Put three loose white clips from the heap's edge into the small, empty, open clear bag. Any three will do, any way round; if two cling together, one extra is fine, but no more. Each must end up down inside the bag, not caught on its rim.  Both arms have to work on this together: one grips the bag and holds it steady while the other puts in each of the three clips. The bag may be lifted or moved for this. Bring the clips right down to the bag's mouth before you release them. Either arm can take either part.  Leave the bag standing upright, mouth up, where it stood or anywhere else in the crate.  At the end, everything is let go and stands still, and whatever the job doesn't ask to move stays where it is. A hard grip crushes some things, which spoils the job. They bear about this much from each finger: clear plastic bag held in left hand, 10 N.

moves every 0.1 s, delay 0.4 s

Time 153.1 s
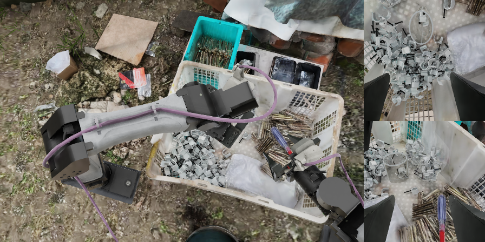C576 R535709276446525580583499556074 L498708285519597517579495438083

L498498498
L499498498
L500497499
L500496499
L500496499
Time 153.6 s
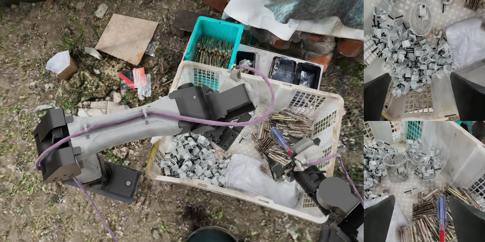C576 R535709276446525580583499556074 L497705284519597517579495439083

L500496499
L500496499
L500496499
L501496499
L502496499
L502496500
L503496500
L502496500
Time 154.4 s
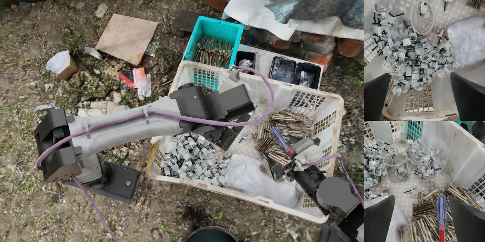C576 R535709276446525580583499556074 L496705284518597517580496440083

L502496500
L502496500
L502496500
L502496500
L502496500
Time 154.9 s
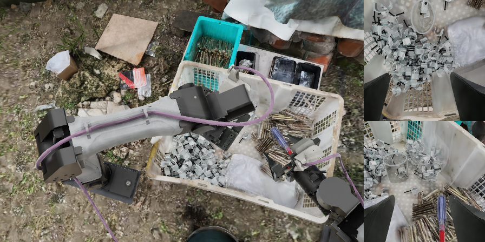C576 R535709276446525580583499556074 L496705283517597517580496440083

L503496500
L503496501
L503496501
L502497501
L502497501
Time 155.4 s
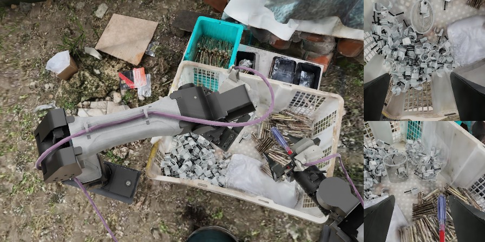C576 R535709276446525580583499556074 L496705283517597517580496440083

done
